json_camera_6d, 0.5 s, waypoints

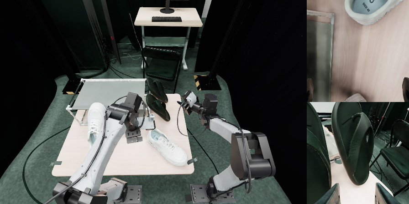R 167 -12 797, -66 -40 64, 64 -74 20, 39. L -86 133 651, 8 39 92, 16 90 -39, 98. Camera 816, 0 -63 -78
{"right": {"position": [0.167, -0.012, 0.797], "rotation": [-0.395, -0.539, -0.744, 0.638, -0.744, 0.201], "gripper": 0.039}, "left": {"position": [-0.086, 0.133, 0.651], "rotation": [0.983, -0.182, -0.010, 0.163, 0.905, -0.394], "gripper": 0.098}}

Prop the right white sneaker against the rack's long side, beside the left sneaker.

{"right": {"position": [0.176, -0.038, 0.773], "rotation": [-0.378, -0.536, -0.754, 0.682, -0.713, 0.165], "gripper": 0.039}, "left": {"position": [-0.027, 0.134, 0.659], "rotation": [0.969, 0.228, -0.096, -0.246, 0.851, -0.464], "gripper": 0.098}}
